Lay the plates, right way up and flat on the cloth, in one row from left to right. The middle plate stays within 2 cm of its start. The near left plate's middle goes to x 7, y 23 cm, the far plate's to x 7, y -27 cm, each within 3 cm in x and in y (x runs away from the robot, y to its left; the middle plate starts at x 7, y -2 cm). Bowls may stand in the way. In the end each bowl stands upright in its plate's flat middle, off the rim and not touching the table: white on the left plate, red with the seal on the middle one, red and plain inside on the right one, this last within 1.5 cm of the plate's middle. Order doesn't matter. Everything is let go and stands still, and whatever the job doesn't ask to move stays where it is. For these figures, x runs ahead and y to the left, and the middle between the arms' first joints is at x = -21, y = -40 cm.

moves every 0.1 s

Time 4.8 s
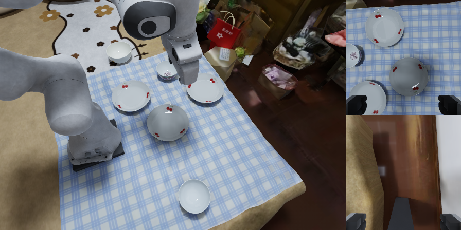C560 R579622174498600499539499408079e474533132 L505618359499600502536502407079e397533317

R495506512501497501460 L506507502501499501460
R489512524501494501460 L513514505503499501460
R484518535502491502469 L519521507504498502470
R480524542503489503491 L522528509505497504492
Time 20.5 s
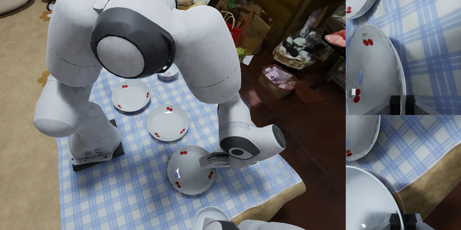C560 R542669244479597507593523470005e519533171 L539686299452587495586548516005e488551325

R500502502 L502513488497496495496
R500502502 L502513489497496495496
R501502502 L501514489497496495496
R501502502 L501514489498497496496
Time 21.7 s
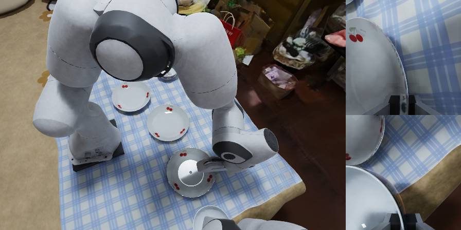C560 R542669245478597508593523470005e519533172 L539690297458591494589542517006e488552324

L502507494498497499495
L501504495498498500495
L501501497
L501500498
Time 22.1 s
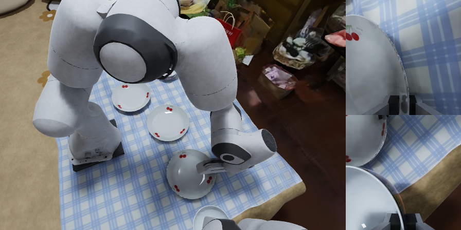C560 R542669245478597508593523470005e519533172 L539692296459591492589542519007e489553323

L502499498
L502499498
L502499499
L502499499
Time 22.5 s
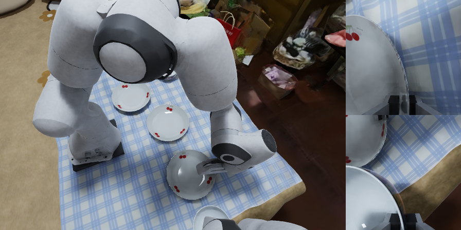C560 R543669245478597508593523470005e519533172 L539692295459591492589542519007e489553323

L502499500
L502500500
L502500501
L502500501
L502499501
L502496501500500500524
L501493501500500500524
L507479503500500500521
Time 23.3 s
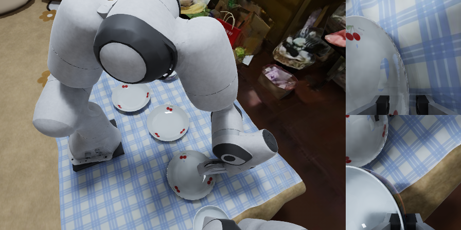C560 R542669245478597508593523470005e519533172 L540691295459591492589542519029e489553323

L511466504
L513457506
L504453519
L495454532
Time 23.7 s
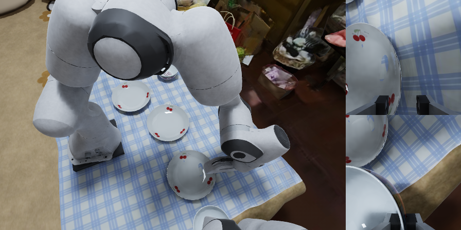C560 R543669245478597508593523470005e519533172 L546683295460591491589541519030e487550324

L486458543
L479467550
L474475553
L472482553501501500500
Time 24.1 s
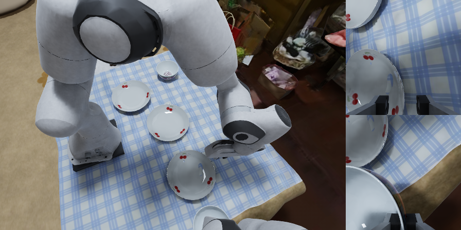C560 R543669245478597508593523470005e519533172 L546677306460591490589541519030e483546328

L471486552
L472488551
L473489551
L474489551502502498500
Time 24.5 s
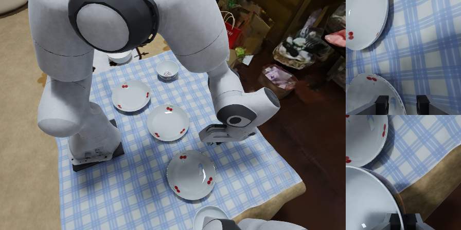C560 R542669245478597507593523470005e519533172 L541676321459591489589542519030e479543332

L474489552503502498500
L474489552503502498500
L473489552504503498500
L474489552504503498500
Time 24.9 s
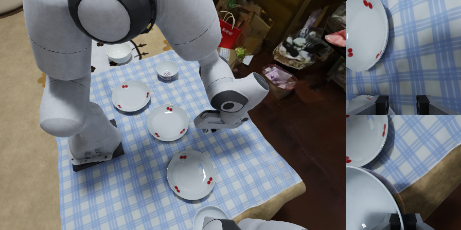C560 R542669245478597507593523470005e519533172 L538676333461591488589541520030e477542335

L473489552504504498500
L473489551504504499500
L473489551504503499500
L474490550503503499500
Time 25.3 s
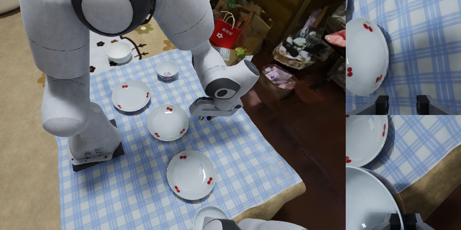C560 R542669245478597507593523470005e519533172 L535676347462592489590540520030e475540339

L474490550503503499500
L473490549503503499500
L473490548504503499500
L473489548503504499500
